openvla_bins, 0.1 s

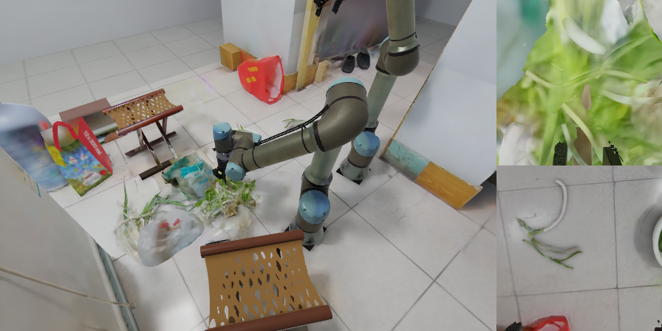R 315 -617 977, -10 52 85, -87 38 -33, 87. L -99 68 1177, 1 67 74, 93 -29 24, 26. Camera 1014, 0 -67 -74

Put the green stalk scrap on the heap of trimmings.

128 128 128 128 128 128 254 129 113 114 128 123 122 75
